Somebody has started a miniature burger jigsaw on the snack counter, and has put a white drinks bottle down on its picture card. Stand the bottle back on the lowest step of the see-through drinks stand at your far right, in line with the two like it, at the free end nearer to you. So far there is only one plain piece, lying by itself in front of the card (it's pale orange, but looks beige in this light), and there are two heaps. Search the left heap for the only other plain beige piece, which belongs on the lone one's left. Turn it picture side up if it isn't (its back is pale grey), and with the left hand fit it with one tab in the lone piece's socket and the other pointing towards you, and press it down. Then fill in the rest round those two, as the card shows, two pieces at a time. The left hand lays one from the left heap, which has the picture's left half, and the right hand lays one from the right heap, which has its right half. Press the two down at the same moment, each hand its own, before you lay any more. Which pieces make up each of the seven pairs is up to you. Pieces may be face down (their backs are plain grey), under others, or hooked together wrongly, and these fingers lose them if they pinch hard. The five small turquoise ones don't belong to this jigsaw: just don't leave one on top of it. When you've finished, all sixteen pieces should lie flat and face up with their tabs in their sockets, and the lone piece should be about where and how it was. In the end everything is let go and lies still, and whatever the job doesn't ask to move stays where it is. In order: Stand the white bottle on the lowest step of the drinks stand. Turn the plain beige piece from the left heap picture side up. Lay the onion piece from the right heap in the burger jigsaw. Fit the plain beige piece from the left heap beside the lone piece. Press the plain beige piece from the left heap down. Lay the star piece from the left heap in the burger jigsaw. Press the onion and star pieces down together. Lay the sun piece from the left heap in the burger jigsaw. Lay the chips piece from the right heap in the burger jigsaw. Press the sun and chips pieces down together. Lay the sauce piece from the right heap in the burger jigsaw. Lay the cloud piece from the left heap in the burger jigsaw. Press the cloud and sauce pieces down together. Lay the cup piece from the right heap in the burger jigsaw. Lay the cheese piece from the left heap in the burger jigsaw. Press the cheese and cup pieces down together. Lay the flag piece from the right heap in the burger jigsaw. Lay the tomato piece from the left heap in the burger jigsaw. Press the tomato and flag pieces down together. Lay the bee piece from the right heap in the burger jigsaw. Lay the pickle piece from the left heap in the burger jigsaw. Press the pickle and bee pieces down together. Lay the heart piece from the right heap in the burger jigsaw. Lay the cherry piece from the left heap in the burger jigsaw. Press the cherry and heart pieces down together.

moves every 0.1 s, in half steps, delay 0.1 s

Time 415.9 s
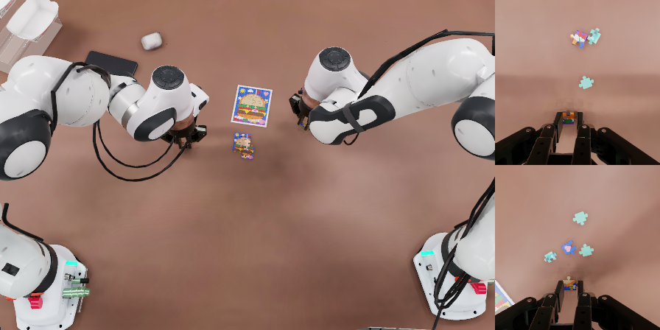C570 R539820398494600503577507437023e605673340 L454823382499600497600501500019e397670331

R458502498501422494500 L470500454506550497500
R454508498501420494500 L483500477506534497500
R448512499501418494500 L492498494506524497500
R444516499500418496500 L497494505506516497500
R441520500500418496500 L502494510506514497500
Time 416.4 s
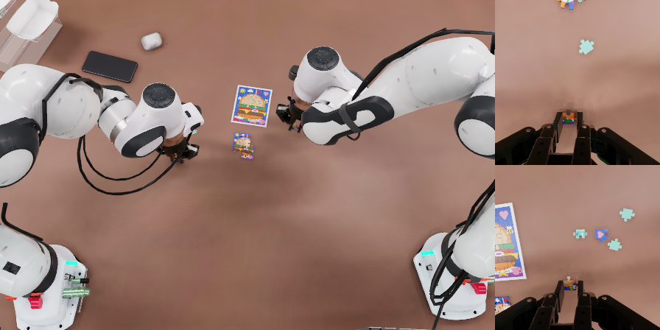C570 R532817394493600501598507482023e606673341 L449824373498600497598501479019e395667327

R440522502500418496500 L502492510506514497500
R440522502500418496500 L502492510506512497500
R440522502500418496500 L500494509505510496500
R440522502500418496500 L498496504502506496500
R442522503501418494500 L499498502
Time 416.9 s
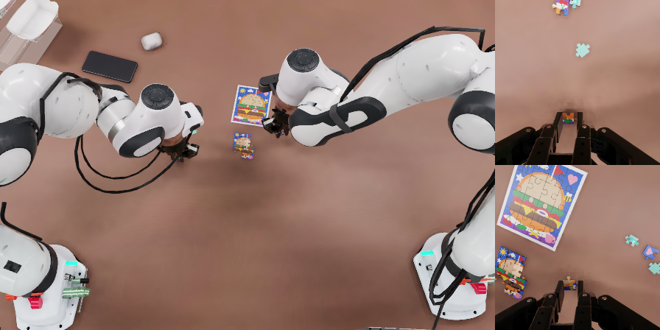C570 R523818390493600498593508535023e604676344 L449823374500600499597500475019e394667327

R444522504501420494500
R446522507500422496500
R448522508502426496500
R453524511502428496500
R459524512502432496500
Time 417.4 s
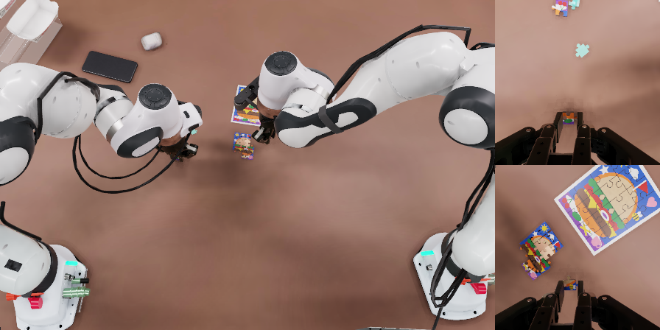C570 R514818386495600495564507577023e601681348 L449823374500600499596500473019e393666327

R464524512500436496500
R467524514500438496500
R471524516502444496500
R474524518502448496500
R475528516502466496500
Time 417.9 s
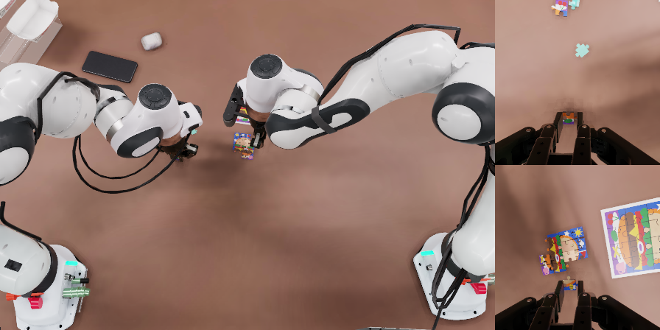C570 R508819384497600494527507596023e599684351 L449823374500600499596499473019e393666327

R472532514503482495500
R477530517503492495500
R483528518503496495500
R488524518503498495500
R491522520503498495500
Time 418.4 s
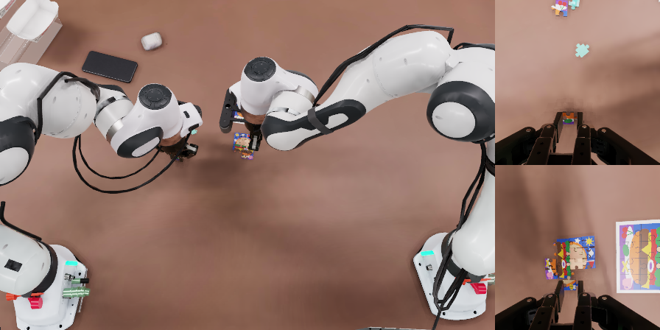C570 R506820384497600493517507598023e598687353 L449823374500600499596499473019e393666327

R491520520503498495500
R491518520503498495500
R491518518
R488512514
R491506509
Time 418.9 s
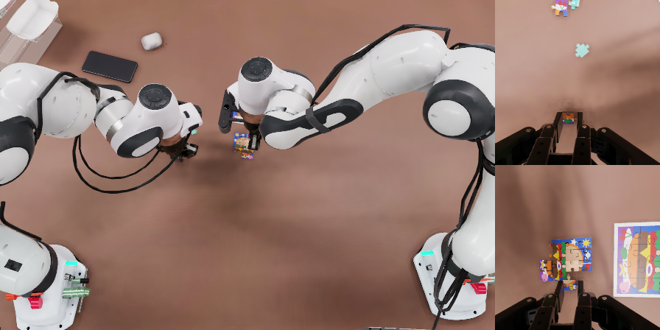C570 R505822385499600494515506599023e597689354 L449823374500600499596499473019e393666327

R495500504
R500496500
R504494497
R505494498
R505494498
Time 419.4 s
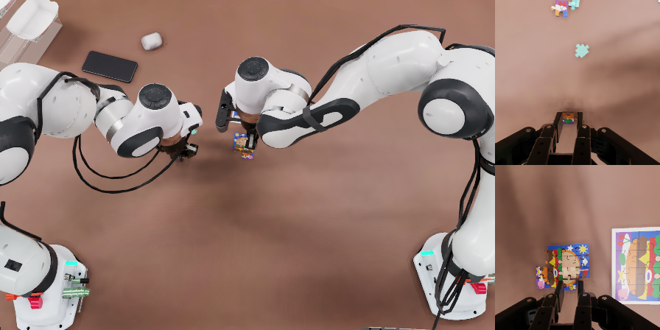C570 R504824386499600494516506599023e596691356 L449823374500600500596499473019e393666327

R507494499
R507494499
R507494499
R507494499
R507494499
R507496499
R506498497
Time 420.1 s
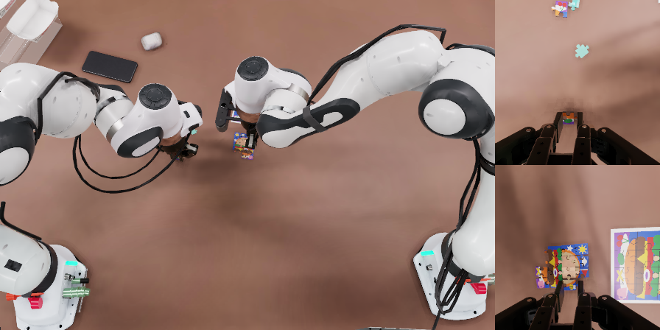C570 R504823387499600494516506599023e596691355 L449823374500600500596500473019e393666327

R506500497
R504502497
hold
hold
hold
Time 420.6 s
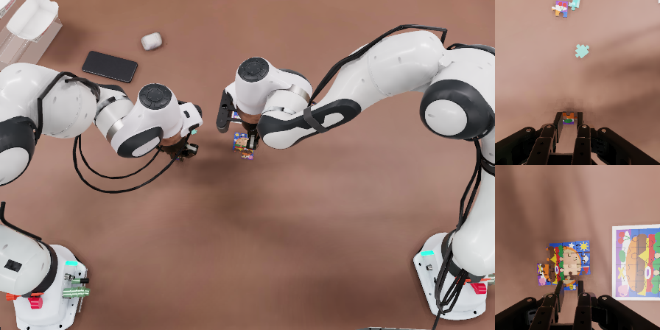C570 R505823386500600494516506599023e596690355 L449823374500600500596500474019e393666327

hold
R499502502
R497504501
R497506501
R496508500
R496508500
R493510501
R493510501
R493510501
R491510500
R492508498
R492508498
R492508498
R492508498
R494506499
R495504502
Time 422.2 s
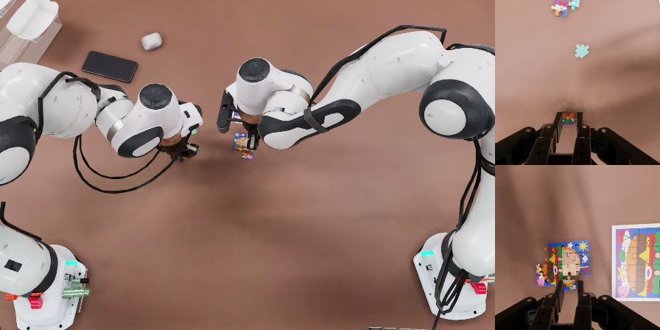C570 R505824386499600494516506599023e596690355 L450823374500600499596499474019e393667327

R495502504
R497500505
R495498504
R495498504
R496498503
hold
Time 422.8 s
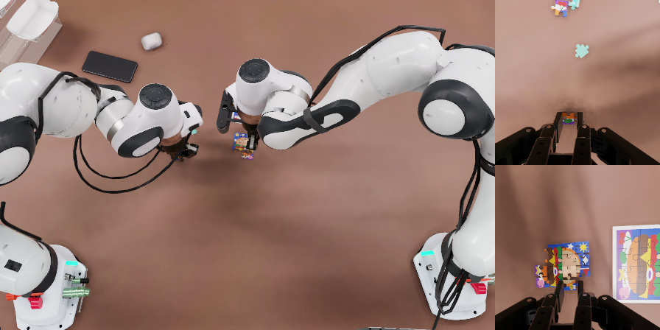C570 R504824386499600494516506599023e596691355 L450823374500600499596499474019e393667327

hold
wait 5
R502498501501498498507
R502498501501498498507
R503500499500500500507
R501500498
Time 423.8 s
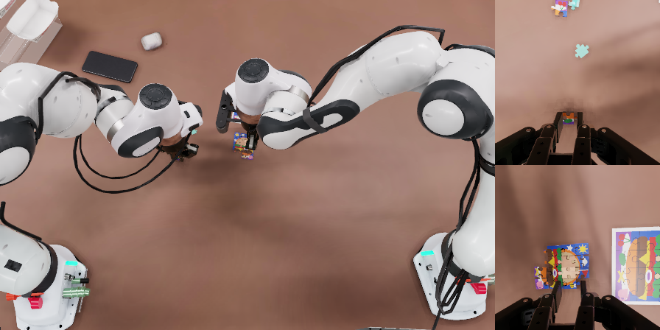C570 R504824386499600495515505599029e595691355 L450823374500600499596499474019e393667327

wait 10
R503490499
R503480499
R503482499
R503484499
R504480500498510499471
R505474498498522499471
R507470499498542499472
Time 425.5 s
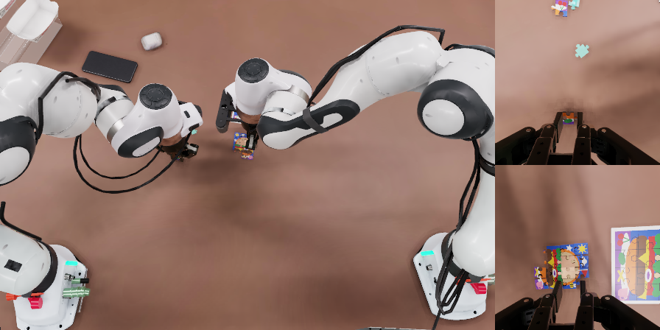C570 R504824386499600495518505598020e595691355 L449823374500600499596499474019e393667327

R508466498497558501488
R511466497497570501500
R515468497499578502500
R519470494499586502500
R523472492499592502500
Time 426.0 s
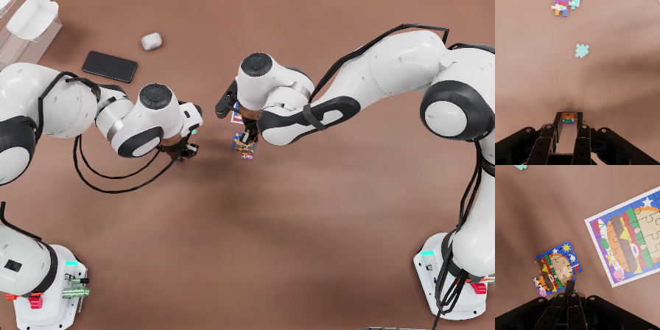C570 R504822387497600494555507583000e596689354 L449823374500600499596499474019e393667327

R525474491499596502500
R526474494501600503500
R529474493501604503500
R529474493501606503500
R532476492503608504500
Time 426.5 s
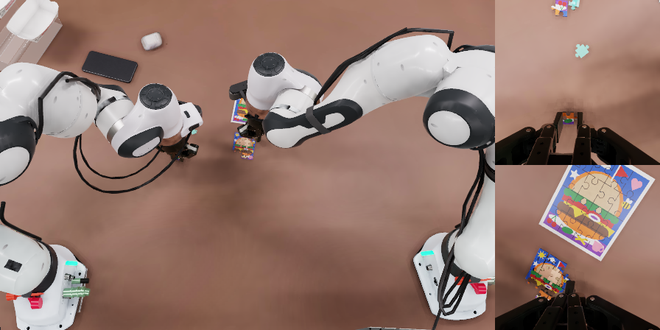C570 R507820387494600496594507534000e596684349 L449823374500600499596499474019e393667327

R531476494503608504500
R532478492497608505500
R532478492492608507500
R531478494483604511500 L524496502
R529480497477602517500 L550494504
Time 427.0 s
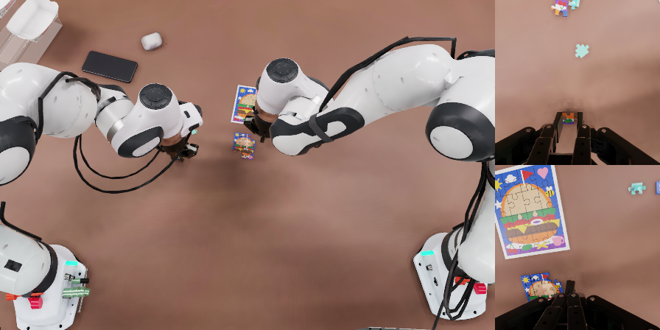C570 R510820387491600499593508465000e595680343 L450823374500600499596500474019e394667327

R528482499476598523500 L590494505
R529484502480596525500 L622500506
R528486499483592527500 L648508507
R525484495485588528500 L661518509
R524484493489582528500 L661526513
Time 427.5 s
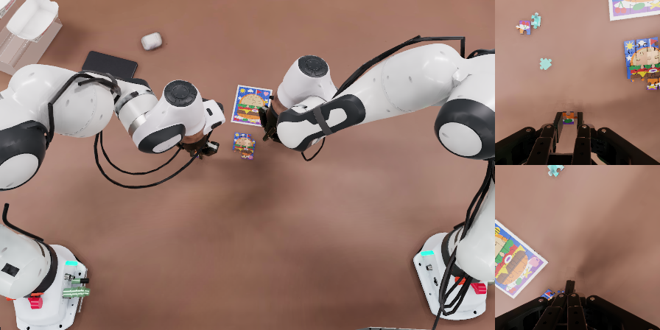C570 R512820388474597495554510416000e599678343 L467819375501600500596499472019e399669328

R523484494493578526500 L655532520
R525486495495570522500 L626538522
R524490497497562519500 L599540526501494503500
R522502501498542512500 L558536527503496504500
R520514504499524506500 L526530528504496505500
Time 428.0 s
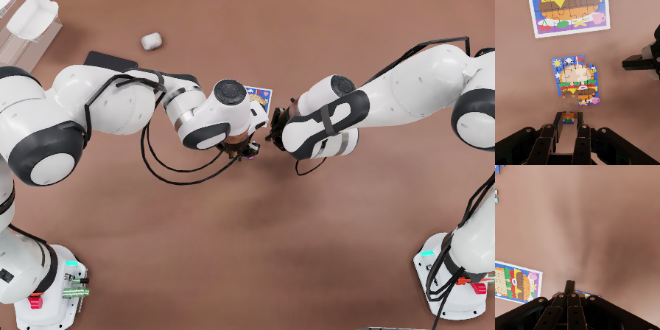C570 R514819386459591505510510401000e604677346 L492821374502600497596498472019e410678333

R515516506501514503500 L505522528507496504500
R511510506501508503500 L495516527507496504500
R507504504501506503500 L492514523507496504500
R505498503 L493514521507496504500
R507496504 L496512516505498503500
